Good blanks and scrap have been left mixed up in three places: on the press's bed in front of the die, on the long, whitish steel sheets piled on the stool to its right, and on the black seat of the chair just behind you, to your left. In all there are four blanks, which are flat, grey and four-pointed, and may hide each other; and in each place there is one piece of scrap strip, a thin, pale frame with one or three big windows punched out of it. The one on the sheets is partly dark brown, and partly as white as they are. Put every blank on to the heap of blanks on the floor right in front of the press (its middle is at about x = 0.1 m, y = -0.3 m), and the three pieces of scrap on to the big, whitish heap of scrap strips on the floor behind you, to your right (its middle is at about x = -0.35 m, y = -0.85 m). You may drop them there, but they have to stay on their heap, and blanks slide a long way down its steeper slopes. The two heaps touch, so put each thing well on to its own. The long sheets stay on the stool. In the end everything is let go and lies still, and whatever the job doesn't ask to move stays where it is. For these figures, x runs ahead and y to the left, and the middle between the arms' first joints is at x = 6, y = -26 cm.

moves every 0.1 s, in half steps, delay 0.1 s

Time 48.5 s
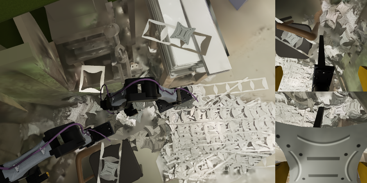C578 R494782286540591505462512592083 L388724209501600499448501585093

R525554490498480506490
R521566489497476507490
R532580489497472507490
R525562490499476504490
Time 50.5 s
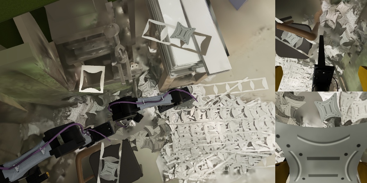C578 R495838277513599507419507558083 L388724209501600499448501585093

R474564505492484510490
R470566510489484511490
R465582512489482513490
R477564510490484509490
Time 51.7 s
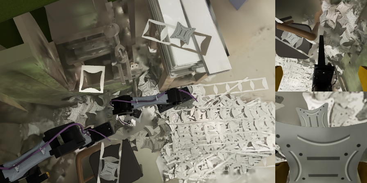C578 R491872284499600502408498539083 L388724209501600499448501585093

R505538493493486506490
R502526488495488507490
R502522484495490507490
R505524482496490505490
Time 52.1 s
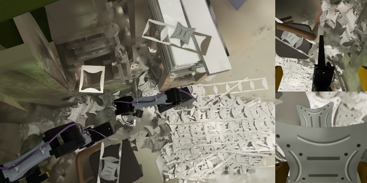C578 R493879285497600502406496533083 L388724209501600499448501585093

R513522484497490503490
R515518484499490502490
R510516485499492502490
R508516486499492504490
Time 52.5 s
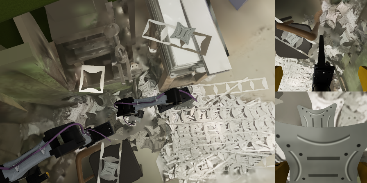C578 R495882284496600502405495531083 L388724209501600499448501585093

R506516490500494504490
R505514491501494503490
R503510493
R498506493
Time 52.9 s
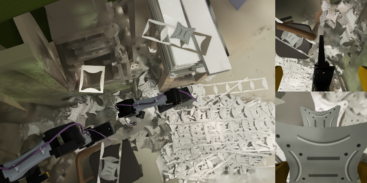C578 R497884282495600501404495528083 L388724209501600499448501585093

R498504495
R498504495
R501504496
R503504499
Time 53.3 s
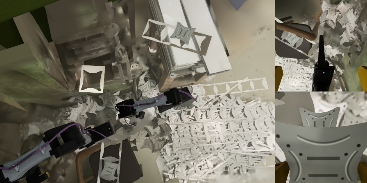C578 R497884282494600501404494527083 L388724209501600499448501585093

hold
hold
hold
hold
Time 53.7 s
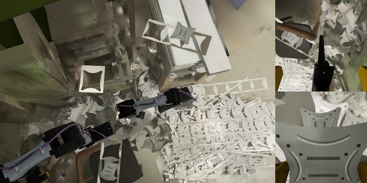C578 R497885282494600501404494526083 L388724209501600499448501585093

R499498502500500500514
R499498502500500500510
R499496504500502500508
R496494505
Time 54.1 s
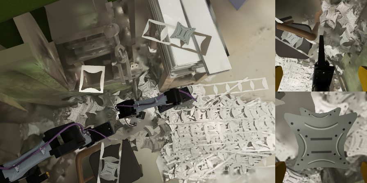C578 R497885282494600501404494526091 L388724209501600499448501585093

R489484511498508499500
R483476517498512499500
R474448522497522497500
R456422524497530497500
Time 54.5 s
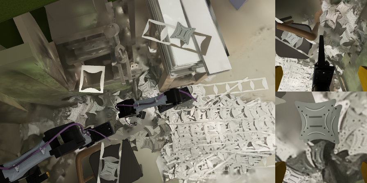C578 R499884283496600502404495529091 L388724209501600499448501585093

R435384507499538497500
R424360492501544498500
R440346477506546496500
R462346470507548492500
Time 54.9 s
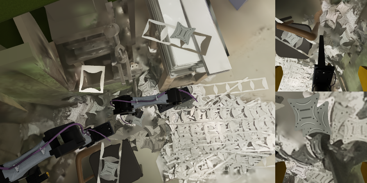C578 R490868284496600502410496543091 L388724209501600499448501585093

R488350470511552487500
R504350478513556484500
R506356500514562482500
R504358517512566481500
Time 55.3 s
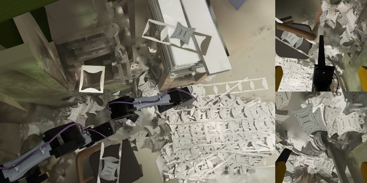C578 R484845278499600506421496560091 L388724209501600499448501585093

R500358532510566480500
R499356542509566482500
R499348547508562484500
R502342544507558483500
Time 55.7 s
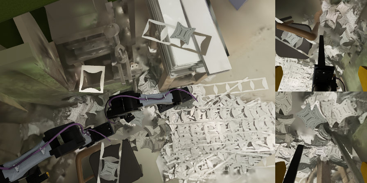C578 R479824280505600508440496580091 L388724209501600499448501585093

R511340532506550485500
R517338524505544487500
R518336515504538489500
R520334510502536490500
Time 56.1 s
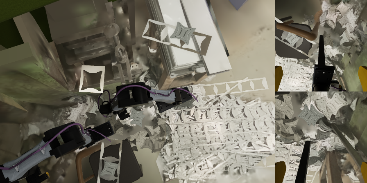C578 R476804283507599508457496590091 L388724209501600499448501585093

R515332506500530489500
R513330501495526490500
R505332493489518485500
R500334489483512478500
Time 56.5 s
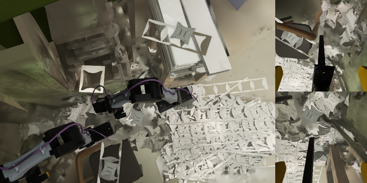C578 R472777283507599508468495595091 L388724209501600499448501585093

R490338492479508481500
R490342498477506482500
R488364521482512497500
R481384538489518511500
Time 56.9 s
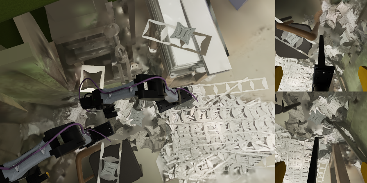C578 R462755282506600500472501596091 L388724209501600499448501585093

R474422546493522517500
R455440545496522522500
R435448541497522529500
R448458529497518525500
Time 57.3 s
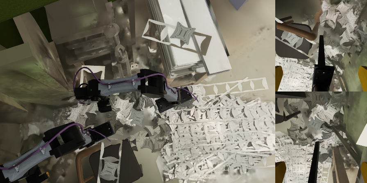C578 R457747288501600499479502598091 L388724209501600499448501585093

R436474531499520525500
R431486533501522526500
R422490536501524526500
R425496538501522524500
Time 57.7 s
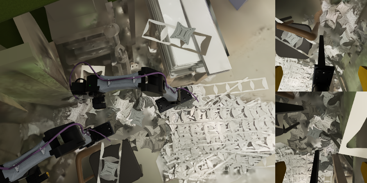C578 R448743292489599499486500599091 L388724209501600499448501585093

R443494531501518520500
R452496529502518518500
R457498528502516518500
R457500528502516516500
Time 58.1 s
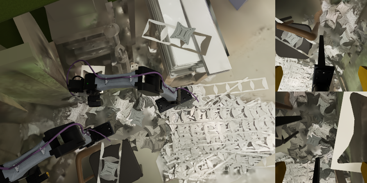C578 R442744295484599500491499600091 L388724209501600499448501585093

R461502528503516514500
R466502526503516514500
R466498526503514514500
R466498526503514514500
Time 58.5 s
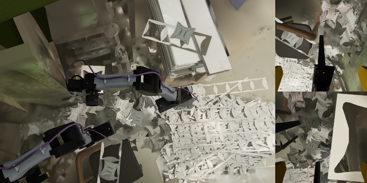C578 R438746296479598501495498600091 L388724209501600499448501585093

R470504527502514511500
R475502525501514509500
R479500520501512509500
R483496517501510509500
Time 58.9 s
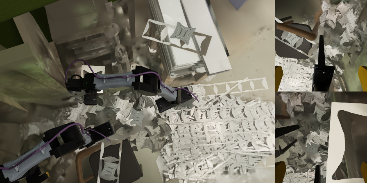C578 R436747297477597502498497600091 L388724209501600499448501585093

R485494518501508509500
R487494516502508507500
R490494515500508504500
R492496514500508504500
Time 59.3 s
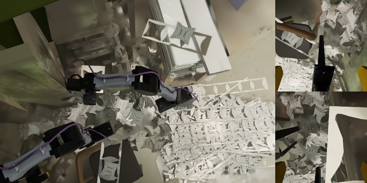C578 R435747298475597503499497600091 L388724209501600499448501585093

R494496510501506503500
R493496506
R497498501
R496498499
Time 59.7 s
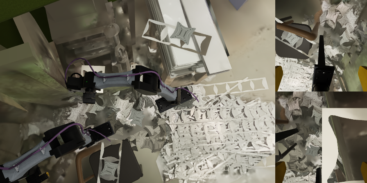C578 R434747300474597504503496600091 L388724209501600499448501585093

R496498499
R496498499
hold
hold
hold
